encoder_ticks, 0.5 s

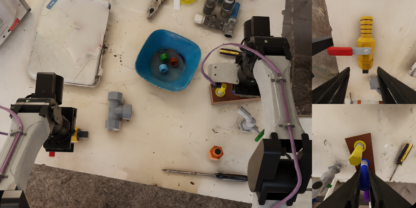R joints 8 136 118 -73 0 -87, 453 -167 73, -1 0 -100, 100 9 -1, 16. L joints 9 91 53 -53 2 -89, 246 266 64, -1 -3 -100, 99 14 -2, 58. Camera 142 12 990, 23 4 -97, 17 -99 0
2137,3590,3393,1216,2048,1058,16,2155,3079,2649,1444,2067,1039,58

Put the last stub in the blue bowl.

2137,3590,3393,1216,2048,1058,0,2142,3120,2601,1545,2062,1031,58
